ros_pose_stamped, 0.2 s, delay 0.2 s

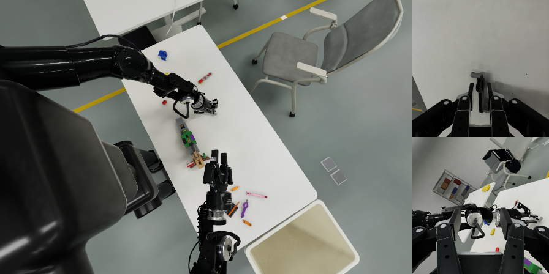R 350 -100 323, 49 87 -4, 47 -30 -83, 54. L 465 147 28, 44 -12 -89, -86 24 -46, 22. Camera 280 -142 846, 11 21 -97, 89 -46 0
right_pose: {position: {x: 0.3501, y: -0.0999, z: 0.3229}, orientation: {x: -0.722, y: -0.027, z: -0.361, w: 0.590}}
right_gripper: {position: 0.0536}
left_pose: {position: {x: 0.4649, y: 0.1468, z: 0.0283}, orientation: {x: -0.590, y: 0.773, z: -0.186, w: 0.143}}
left_gripper: {position: 0.0224}

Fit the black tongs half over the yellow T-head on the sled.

right_pose: {position: {x: 0.3503, y: -0.1001, z: 0.3230}, orientation: {x: -0.722, y: -0.027, z: -0.361, w: 0.590}}
right_gripper: {position: 0.0545}
left_pose: {position: {x: 0.4686, y: 0.1465, z: 0.0213}, orientation: {x: -0.589, y: 0.772, z: -0.190, w: 0.144}}
left_gripper: {position: 0.0213}
